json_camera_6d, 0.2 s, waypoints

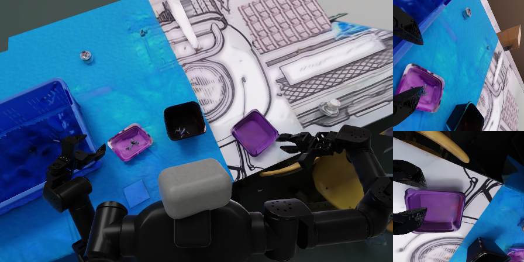R 382 58 1243, -52 5 85, -57 -76 -31, 39. L -429 37 1156, 26 -49 84, 90 43 -2, 82. Camera 1323, -1 -31 -95
{"right": {"position": [0.382, 0.058, 1.243], "rotation": [-0.630, 0.649, -0.426, -0.574, -0.759, -0.308], "gripper": 0.039}, "left": {"position": [-0.429, 0.037, 1.156], "rotation": [0.349, -0.759, -0.549, 0.902, 0.432, -0.024], "gripper": 0.082}}

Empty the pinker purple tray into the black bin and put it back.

{"right": {"position": [0.382, 0.058, 1.243], "rotation": [-0.630, 0.650, -0.425, -0.574, -0.759, -0.308], "gripper": 0.040}, "left": {"position": [-0.383, 0.063, 1.190], "rotation": [0.525, -0.727, -0.442, 0.829, 0.553, 0.076], "gripper": 0.053}}
